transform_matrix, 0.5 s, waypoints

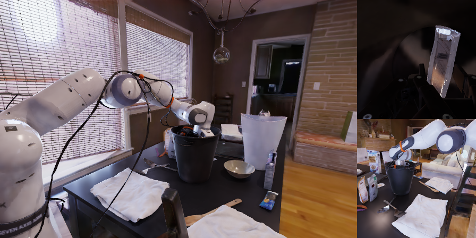R 719 -5 84, -18 15 -97, 86 50 -8, 44. Camera 9 -600 524, 69 69 -20, 71 -71 1
matrix: -0.479 0.860 -0.177 0.719 0.850 0.505 0.153 -0.005 0.221 -0.077 -0.972 0.084; gripper: 0.044

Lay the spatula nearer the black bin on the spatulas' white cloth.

matrix: -0.468 0.878 -0.103 0.718 0.866 0.479 0.146 -0.003 0.178 -0.020 -0.984 0.275; gripper: 0.038
